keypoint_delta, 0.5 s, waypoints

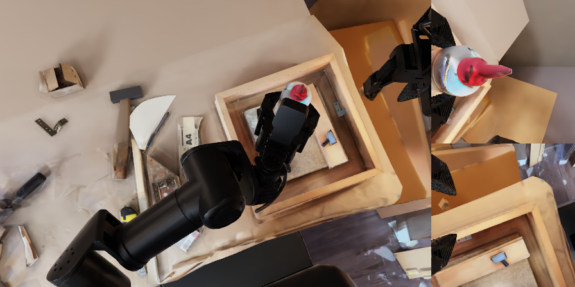R 372 819 279, 0 99 -14, -100 0 2, 57. L 169 803 271, 35 54 77, 92 -3 -40, 58. Camera 983, 0 98 21, 100 0 0

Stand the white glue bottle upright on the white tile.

R500500500505500500496500501 L497493487532498488466500516
